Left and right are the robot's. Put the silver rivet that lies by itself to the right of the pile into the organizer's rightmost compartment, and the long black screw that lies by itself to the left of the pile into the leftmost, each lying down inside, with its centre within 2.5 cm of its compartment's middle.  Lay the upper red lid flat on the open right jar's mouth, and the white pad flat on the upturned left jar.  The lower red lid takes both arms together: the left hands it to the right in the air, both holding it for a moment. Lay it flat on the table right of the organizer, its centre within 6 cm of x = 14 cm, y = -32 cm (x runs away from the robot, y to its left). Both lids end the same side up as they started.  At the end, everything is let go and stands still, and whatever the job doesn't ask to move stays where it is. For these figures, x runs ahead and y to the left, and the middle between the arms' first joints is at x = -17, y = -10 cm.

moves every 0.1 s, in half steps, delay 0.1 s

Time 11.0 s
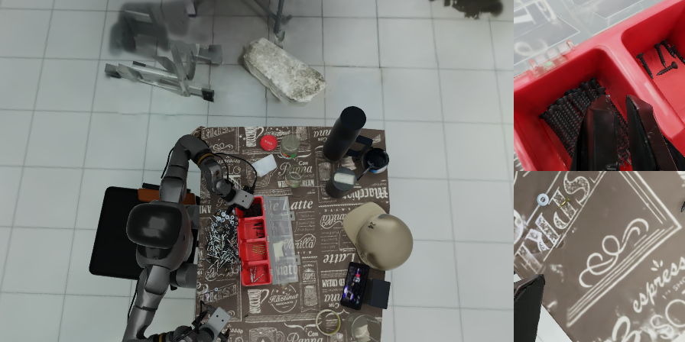C576 R462843210521594527578501437082e408801195 L490852299562566459451492413007e435823353

L519478539493566485516
L511484545499570484516
L499490553516568487530
L483500556531566489522
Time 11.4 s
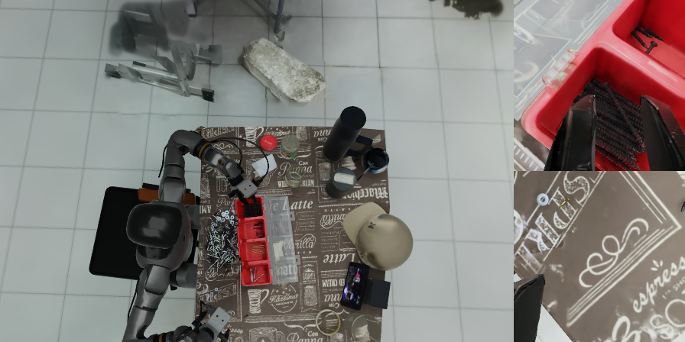C576 R462843210521594527578501437082e408801195 L490850305543562435421491439026e431818355

L459508561545562493512
L448512565549556492500
L437512571548558494500
L435506574545562493500
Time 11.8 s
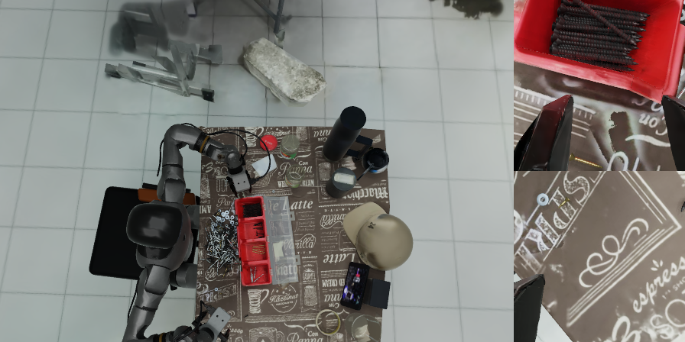C576 R462843210521594527578501437082e408801195 L480855316519578441404500470043e429810357

L439508575536568494500
L443514572526570498500
L458520554514560500500
L467526536507548503500
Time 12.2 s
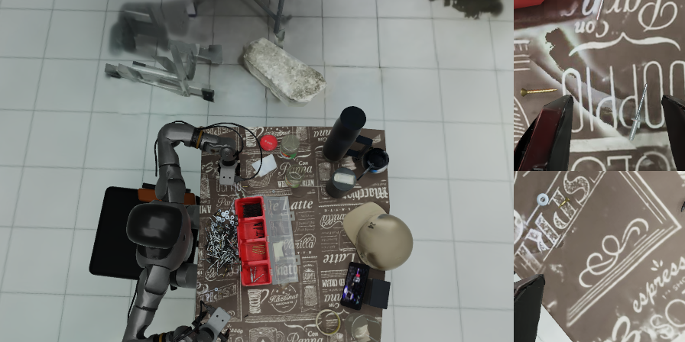C576 R462843210521594527578501437082e408801195 L468858328498589454400502509043e425808357

L483518517503528504500e516482501
L495506509500512502500e514480500
hold
L508494497
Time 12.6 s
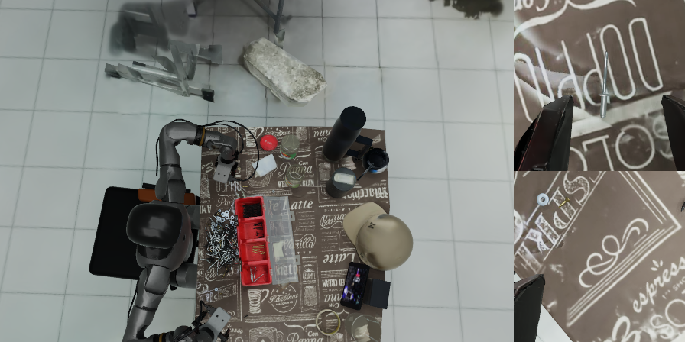C576 R462843210521594527578501437082e408801195 L464862332487590459403498526043e427806357

L506494497
L506494499
L506494499
L504496499
